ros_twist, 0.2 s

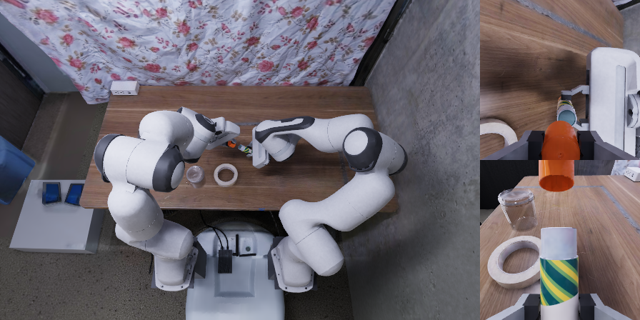R 438 -62 107, 0 71 -70, 100 0 0, 26. L 438 23 179, 0 -68 -73, 0 -73 68, 25. Camera -198 -36 1257, 46 1 -89, 1 -100 -1

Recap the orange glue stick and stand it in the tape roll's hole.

right_twist: {linear: {x: 0.000, y: 0.000, z: 0.000}, angular: {x: 0.00, y: 0.00, z: 0.00}}
right_gripper: {position: 0.015}
left_twist: {linear: {x: 0.000, y: -0.058, z: -0.033}, angular: {x: -0.10, y: 0.02, z: 0.00}}
left_gripper: {position: 0.015}
